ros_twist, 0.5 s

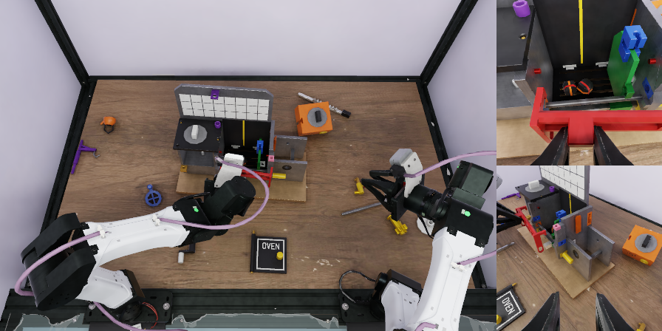R 214 -244 267, 65 66 -37, 71 -70 0, 23. L 280 59 158, 85 -15 -50, -18 -98 0, 16. Camera -178 25 979, 51 -1 -86, 0 -100 1

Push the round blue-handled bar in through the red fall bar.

right_twist: {linear: {x: 0.000, y: 0.000, z: 0.000}, angular: {x: 0.00, y: 0.00, z: 0.00}}
right_gripper: {position: 0.022}
left_twist: {linear: {x: 0.024, y: 0.001, z: -0.006}, angular: {x: -0.02, y: 0.02, z: -0.02}}
left_gripper: {position: 0.000}
